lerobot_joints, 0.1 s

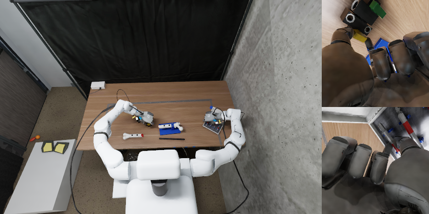R joints -12 -63 -49 -56 -110 56 -48, 507 -451 21, 24 -24 -94, -59 -80 6, 5, tips -55 -157 227, -54 -168 228, -30 -144 134, -9 -147 131, 10 -154 122. L joints -14 37 86 -67 97 -56 43, 503 90 49, 25 0 -97, -1 -100 0, 27, tips -61 150 223, -61 188 225, -30 153 127, -9 155 123, 10 161 115. Camera -190 -2 1392, 54 -2 -84, -5 -100 -1
{"right_j1.pos": -11.9, "right_j2.pos": -63.4, "right_j3.pos": -48.8, "right_j4.pos": -56.2, "right_j5.pos": -110.1, "right_j6.pos": 56.5, "right_j7.pos": -48.4, "right_grip.pos": 5, "right_thumb_x.pos": -55.1, "right_thumb_y.pos": -156.6, "right_thumb_z.pos": 226.8, "right_index_x.pos": -54.0, "right_index_y.pos": -168.4, "right_index_z.pos": 228.1, "right_middle_x.pos": -29.8, "right_middle_y.pos": -144.2, "right_middle_z.pos": 134.0, "right_ring_x.pos": -9.2, "right_ring_y.pos": -147.1, "right_ring_z.pos": 130.7, "right_little_x.pos": 9.9, "right_little_y.pos": -153.6, "right_little_z.pos": 122.5, "left_j1.pos": -14.3, "left_j2.pos": 37.2, "left_j3.pos": 86.2, "left_j4.pos": -66.8, "left_j5.pos": 97.2, "left_j6.pos": -56.4, "left_j7.pos": 43.4, "left_grip.pos": 28, "left_thumb_x.pos": -60.8, "left_thumb_y.pos": 149.7, "left_thumb_z.pos": 223.1, "left_index_x.pos": -60.6, "left_index_y.pos": 188.4, "left_index_z.pos": 225.1, "left_middle_x.pos": -29.9, "left_middle_y.pos": 153.3, "left_middle_z.pos": 127.3, "left_ring_x.pos": -9.0, "left_ring_y.pos": 154.6, "left_ring_z.pos": 123.4, "left_little_x.pos": 10.3, "left_little_y.pos": 160.6, "left_little_z.pos": 115.2}

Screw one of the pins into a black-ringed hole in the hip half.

{"right_j1.pos": -11.9, "right_j2.pos": -63.4, "right_j3.pos": -48.8, "right_j4.pos": -56.2, "right_j5.pos": -110.1, "right_j6.pos": 56.5, "right_j7.pos": -48.4, "right_grip.pos": 2, "right_thumb_x.pos": -55.1, "right_thumb_y.pos": -156.6, "right_thumb_z.pos": 226.8, "right_index_x.pos": -54.2, "right_index_y.pos": -169.1, "right_index_z.pos": 228.4, "right_middle_x.pos": -29.8, "right_middle_y.pos": -144.2, "right_middle_z.pos": 134.0, "right_ring_x.pos": -9.2, "right_ring_y.pos": -147.1, "right_ring_z.pos": 130.7, "right_little_x.pos": 9.9, "right_little_y.pos": -153.6, "right_little_z.pos": 122.5, "left_j1.pos": -14.0, "left_j2.pos": 36.5, "left_j3.pos": 86.4, "left_j4.pos": -66.1, "left_j5.pos": 97.6, "left_j6.pos": -55.7, "left_j7.pos": 44.3, "left_grip.pos": 0, "left_thumb_x.pos": -60.8, "left_thumb_y.pos": 149.7, "left_thumb_z.pos": 223.1, "left_index_x.pos": -60.6, "left_index_y.pos": 188.3, "left_index_z.pos": 225.1, "left_middle_x.pos": -29.9, "left_middle_y.pos": 153.3, "left_middle_z.pos": 127.3, "left_ring_x.pos": -9.0, "left_ring_y.pos": 154.6, "left_ring_z.pos": 123.4, "left_little_x.pos": 10.3, "left_little_y.pos": 160.6, "left_little_z.pos": 115.2}
